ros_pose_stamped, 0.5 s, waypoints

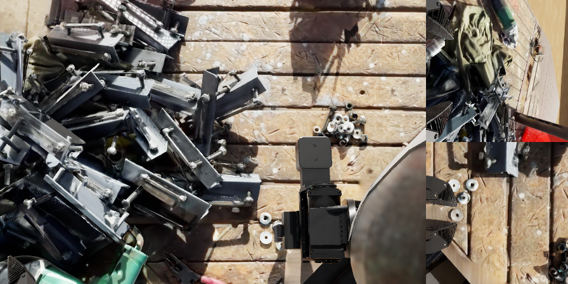R 81 75 19, 0 0 -100, -70 -72 0, 26. L 375 445 199, 74 -32 -59, -39 -92 2, 92. Camera 152 207 1018, 14 -14 -98, -70 -71 0
right_pose: {position: {x: 0.0815, y: 0.0751, z: 0.0186}, orientation: {x: 0.927, y: -0.376, z: -0.002, w: 0.001}}
right_gripper: {position: 0.0259}
left_pose: {position: {x: 0.3748, y: 0.4452, z: 0.1989}, orientation: {x: 0.875, y: -0.173, z: 0.441, w: 0.096}}
left_gripper: {position: 0.0924}

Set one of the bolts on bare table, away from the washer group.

right_pose: {position: {x: 0.1215, y: 0.0014, z: 0.0441}, orientation: {x: 0.894, y: -0.449, z: -0.001, w: 0.001}}
right_gripper: {position: 0.0148}
